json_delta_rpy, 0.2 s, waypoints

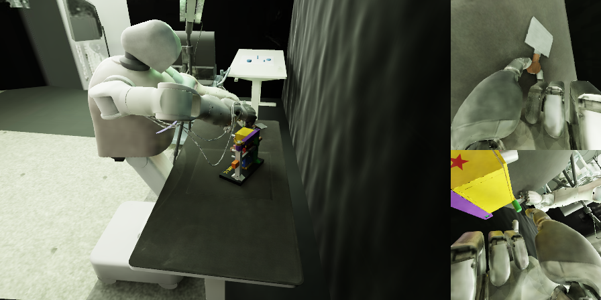R 476 83 249, -2 62 -78, -99 -10 -5, 29, tips -52 -76 196, -49 -112 195, -28 -79 96, -7 -84 89, 10 -90 78. L 537 468 14, 78 25 -58, 33 -94 3, 23, tips -42 78 193, -41 109 193, -25 77 97, -6 79 93, 13 85 84. Camera 473 -1095 816, -6 84 -53, 100 7 0

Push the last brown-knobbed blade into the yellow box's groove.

{"right": {"position": {"x": 0.0, "y": 0.0, "z": 0.1}, "grip": 0.32, "thumb": {"thumb_x": 0.1, "thumb_y": -0.3, "thumb_z": -0.1}, "index": {"index_x": 0.2, "index_y": 0.5, "index_z": -0.2}, "ring": {"ring_x": -0.1, "ring_y": -0.1, "ring_z": -0.1}}, "left": {"position": {"x": 0.2, "y": 1.2, "z": 0.0}, "grip": 0.00, "middle": {"middle_x": 0.0, "middle_y": 0.0, "middle_z": -0.1}, "ring": {"ring_x": 0.0, "ring_y": -0.1, "ring_z": 0.1}, "little": {"little_x": -0.1, "little_y": 0.2, "little_z": -0.2}}}
